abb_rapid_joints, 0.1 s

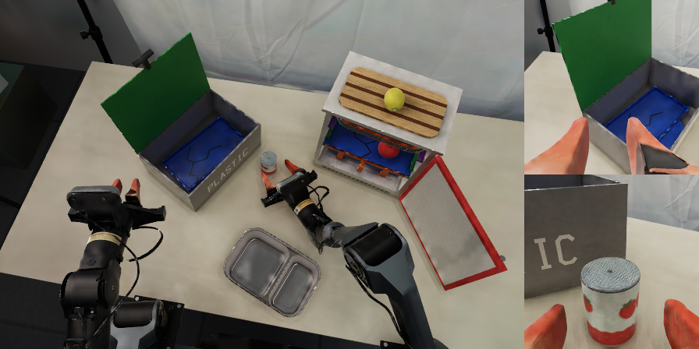R joints 49 137 -64 2 -58 0, 429 71 44, 75 63 -19, 64 -76 1, 69. L joints 12 31 -38 -4 35 5, 217 335 314, 90 17 -39, 18 -98 -2, 26. Camera -19 33 970, 42 7 -90, 17 -99 0
T_ROB_R: MoveAbsJ [48.9,137.4,-64.1,1.6,-58.5,-0.4], vmax, fine, tool0;
T_ROB_R: g_MoveTo 68.9;
T_ROB_L: MoveAbsJ [11.6,31.3,-37.7,-4.2,35.2,5.3], vmax, fine, tool0;
T_ROB_L: g_MoveTo 25.7;

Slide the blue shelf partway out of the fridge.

T_ROB_R: MoveAbsJ [49.2,131.7,-54.4,5.8,-63.2,-1.4], vmax, fine, tool0;
T_ROB_R: g_MoveTo 69.2;
T_ROB_L: g_MoveTo 27.1;
